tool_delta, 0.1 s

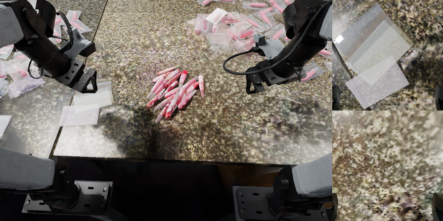R 269 457 376, -8 98 19, 94 1 34, 95. L -251 439 379, 12 96 24, 89 0 -46, 97. Camera 570, -1 84 54, 100 2 0

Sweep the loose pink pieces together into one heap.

R500526479500509492504 L500501496499502501501
